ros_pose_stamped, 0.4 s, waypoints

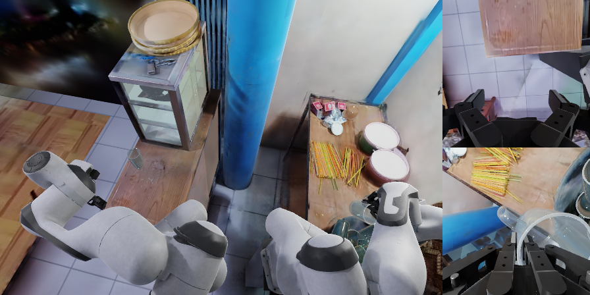R 174 -529 254, 50 16 -85, -82 -22 -53, 7. L 91 538 335, 2 2 -100, -26 -97 -2, 85. Camera -199 47 1207, 54 3 -84, 5 -100 0
right_pose: {position: {x: 0.1737, y: -0.5295, z: 0.2535}, orientation: {x: -0.763, y: 0.585, z: -0.158, w: 0.224}}
right_gripper: {position: 0.0065}
left_pose: {position: {x: 0.0907, y: 0.5382, z: 0.3353}, orientation: {x: -0.991, y: 0.129, z: -0.009, w: 0.010}}
left_gripper: {position: 0.0849}

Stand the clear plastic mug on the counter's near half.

right_pose: {position: {x: 0.2562, y: -0.4040, z: 0.2526}, orientation: {x: -0.832, y: 0.520, z: -0.065, w: 0.183}}
right_gripper: {position: 0.0000}
left_pose: {position: {x: 0.0907, y: 0.5383, z: 0.3353}, orientation: {x: -0.992, y: 0.129, z: -0.009, w: 0.010}}
